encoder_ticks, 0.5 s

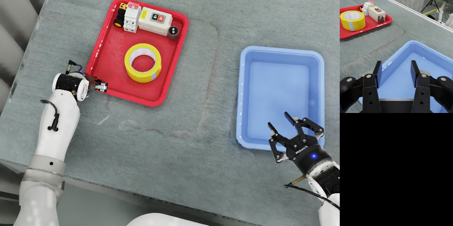R joints -8 -33 16 -96 58 -28 22, 440 -202 180, 69 61 -41, 70 -70 13, 48. L joints -25 18 -6 -63 -68 -4 -60, 479 335 29, 44 -1 -90, 1 100 -1, 3. Camera 118 9 1237, 25 6 -97, 24 -97 0
1952,1674,2231,951,2708,1728,2303,48,1768,2257,1978,1333,1279,2002,1369,3

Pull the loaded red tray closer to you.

1952,1674,2231,951,2708,1728,2303,46,1945,2322,2003,1136,1329,1934,1344,2
